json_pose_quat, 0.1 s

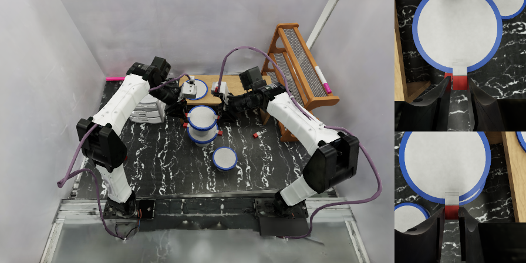R 310 -68 217, 13 76 -64, 98 -18 -1, 18. L 322 72 225, -11 -72 -69, -99 11 5, 18. Camera -122 11 846, 51 2 -86, 0 -100 -2
{"right": {"position": [0.310, -0.068, 0.217], "rotation": [0.277, -0.698, -0.577, -0.322], "gripper": 0.018}, "left": {"position": [0.322, 0.072, 0.225], "rotation": [0.309, 0.619, -0.679, 0.247], "gripper": 0.018}}

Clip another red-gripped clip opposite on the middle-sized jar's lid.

{"right": {"position": [0.310, -0.061, 0.236], "rotation": [0.299, -0.670, -0.588, -0.341], "gripper": 0.000}, "left": {"position": [0.326, 0.064, 0.240], "rotation": [0.302, 0.605, -0.685, 0.269], "gripper": 0.000}}
